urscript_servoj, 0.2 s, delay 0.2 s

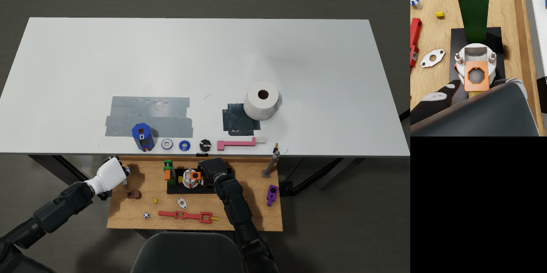R joints -34 0 18 6 -71 7 50, 466 7 8, -3 60 -80, 100 3 -1, 44, tips -16 81 195, -9 138 188, -19 101 133, -40 110 125, -61 122 120. L joints -41 73 -54 -17 61 -7 -10, 427 302 87, 15 9 -99, 52 -85 0, 71, tips 62 71 158, 54 172 156, 50 112 118, 72 114 107, 94 120 97. Camera 77 -37 1145, 44 2 -90, 5 -100 0
servoj([-0.5903, -0.0059, 0.3097, 0.1041, -1.2401, 0.1164, 0.8771]) # right
rq_move(140) # right
set_thumb([-0.016, 0.081, 0.195]) # right
set_index([-0.009, 0.138, 0.188]) # right
set_middle([-0.019, 0.101, 0.133]) # right
set_ring([-0.040, 0.110, 0.125]) # right
set_little([-0.061, 0.122, 0.120]) # right
servoj([-0.7114, 1.2695, -0.9378, -0.2912, 1.0696, -0.1158, -0.1773]) # left
rq_move(75) # left
set_thumb([0.062, 0.071, 0.158]) # left
set_index([0.054, 0.172, 0.156]) # left
set_middle([0.050, 0.112, 0.118]) # left
set_ring([0.072, 0.114, 0.107]) # left
set_little([0.094, 0.120, 0.097]) # left

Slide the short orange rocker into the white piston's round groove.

servoj([-0.5493, -0.0374, 0.3029, 0.0965, -1.2237, 0.0927, 0.8418]) # right
rq_move(246) # right
set_thumb([-0.017, 0.090, 0.193]) # right
set_index([-0.010, 0.132, 0.186]) # right
rq_move(64) # left
